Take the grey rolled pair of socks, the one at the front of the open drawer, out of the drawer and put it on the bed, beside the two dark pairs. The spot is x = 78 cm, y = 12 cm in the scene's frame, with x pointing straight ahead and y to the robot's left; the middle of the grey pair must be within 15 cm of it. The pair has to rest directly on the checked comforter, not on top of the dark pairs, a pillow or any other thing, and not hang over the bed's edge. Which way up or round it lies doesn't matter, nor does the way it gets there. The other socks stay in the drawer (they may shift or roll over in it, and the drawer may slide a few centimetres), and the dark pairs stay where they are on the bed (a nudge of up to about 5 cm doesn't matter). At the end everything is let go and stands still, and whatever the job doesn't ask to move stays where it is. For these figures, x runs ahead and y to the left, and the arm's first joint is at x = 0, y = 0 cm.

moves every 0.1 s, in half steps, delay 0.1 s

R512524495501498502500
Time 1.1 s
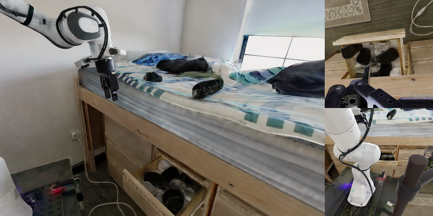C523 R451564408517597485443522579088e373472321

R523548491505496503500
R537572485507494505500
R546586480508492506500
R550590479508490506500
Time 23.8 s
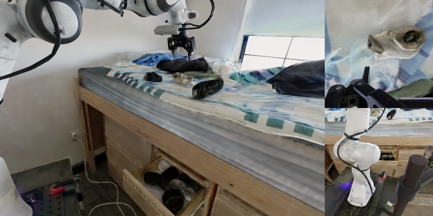C523 R528522458526594522429503571088e430491360

R498496507
R498496507
R501496507
R501498504
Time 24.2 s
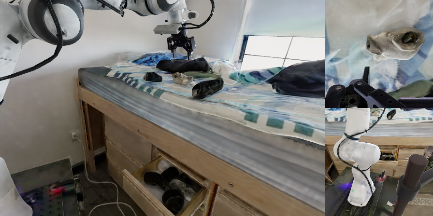C523 R528522458525595521429503571088e430491360

hold
hold
hold
hold
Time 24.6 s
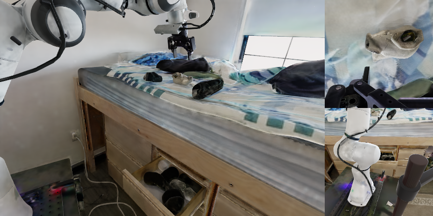C523 R528522459524594522429502571088e431492361

hold
hold
hold
hold
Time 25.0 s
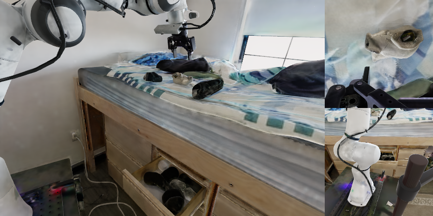C523 R528522459524594522429502570088e431492361

hold
hold
hold
hold
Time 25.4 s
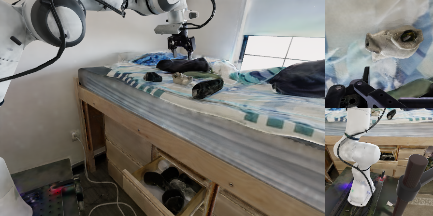C523 R528522459524594522429502570088e431492361

hold
hold
hold
hold
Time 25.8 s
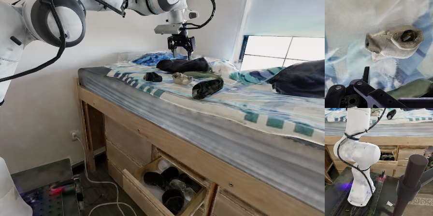C523 R528522459524594522429502570088e431492361

done
